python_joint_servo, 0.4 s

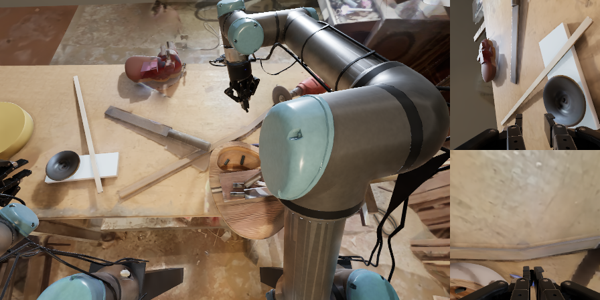R joints 102 -55 73 -86 -97 -197, 578 -87 110, -33 -20 -92, 50 -87 1, 9. L joints 135 -91 149 -185 -134 -48, 320 552 166, 80 -18 -57, -56 13 -82, 30. Camera 77 1 757, 45 -2 -90, -1 -100 1
right.servo_j([1.775, -0.966, 1.274, -1.504, -1.696, -3.434])
right.gripper.move(0.009)
left.servo_j([2.351, -1.588, 2.597, -3.236, -2.339, -0.832])
left.gripper.move(0.030)

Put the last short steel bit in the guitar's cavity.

right.servo_j([2.041, -1.194, 1.737, -1.803, -1.921, -3.933])
right.gripper.move(0.000)
